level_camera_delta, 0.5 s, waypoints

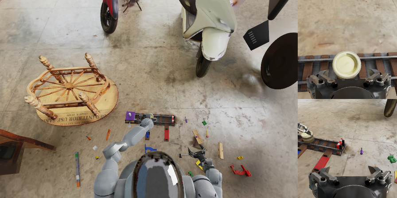R 356 1301 250, -20 59 78, 97 1 24, 97. L -5 1442 548, 6 86 51, 100 -2 -9, 97. Camera 1541, -1 88 47, 100 1 0

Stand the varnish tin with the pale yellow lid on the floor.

L498517515500500501500
